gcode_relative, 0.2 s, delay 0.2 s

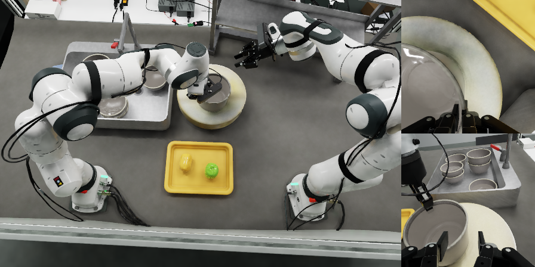R 523 -149 292, -6 82 -57, 100 0 -9, 46. L 387 16 185, 2 -4 -100, -63 77 -4, 8. Camera -190 7 1220, 35 0 -94, 4 -100 1

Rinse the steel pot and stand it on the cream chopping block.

T1 G91 G1 X0.0 Y0.0 Z0.0 A0.0 B0.0 C0.0 S45.8
T2 G91 G1 X0.9 Y-0.9 Z1.9 A-0.2 B-0.1 C0.0 S46.5
